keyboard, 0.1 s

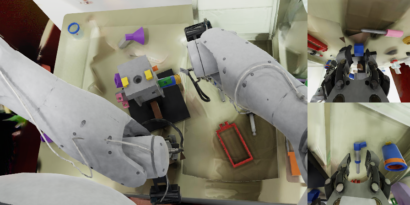R -26 854 384, -4 97 26, 98 -2 22, 44. L -170 814 177, -1 96 27, -100 0 -5, 35. Camera 847, -21 92 34, 97 23 0

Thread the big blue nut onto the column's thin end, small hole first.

R> f3 x1 L> f3 w1
